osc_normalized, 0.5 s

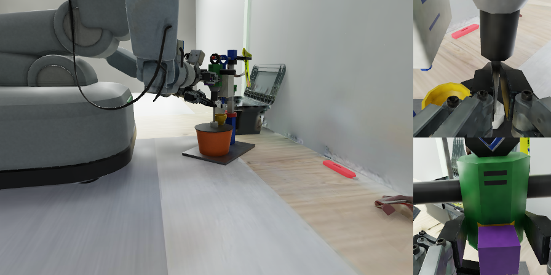R 336 -10 283, 72 68 -13, 69 -72 0, 50. L 336 -10 191, 66 -69 -31, -72 -69 0, 8. Camera 107 -903 331, 21 94 -27, 98 -22 0

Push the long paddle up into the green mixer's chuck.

[-0.003, 0.004, -0.004, 0.004, -0.002, 0.004, -0.47, -0.008, 0.007, -0.038, -0.008, 0.007, -0.008, 0.49]
